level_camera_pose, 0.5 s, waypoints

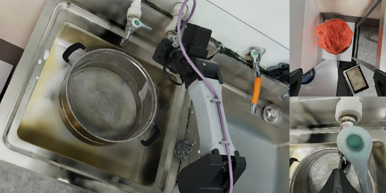R 516 845 486, 13 81 58, 96 5 -28, 0. L -104 746 369, 8 89 45, 99 -1 -16, 90. Camera 1207, 45 83 33, 88 -47 0
R629711372513581558596505472000 L474686342508589545599499484090

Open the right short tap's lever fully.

R643707373510579561597506476000
